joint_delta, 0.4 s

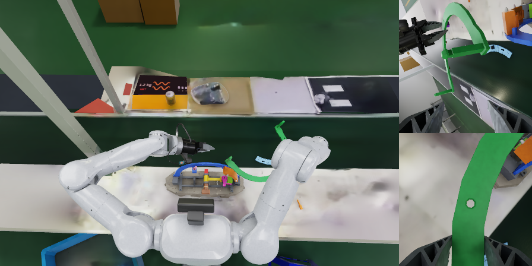R joints 49 -73 -126 -93 6 -59 -22, 338 -385 234, 0 33 -94, 71 66 23, 26. L joints -23 -35 25 -116 17 -25 -7, 390 -43 370, 18 -87 -46, 26 50 -83, 39. Camera -124 -32 1317, 53 4 -85, 3 -100 -2

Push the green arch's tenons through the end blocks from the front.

R597598588489684499792474 L515496497512500502528501
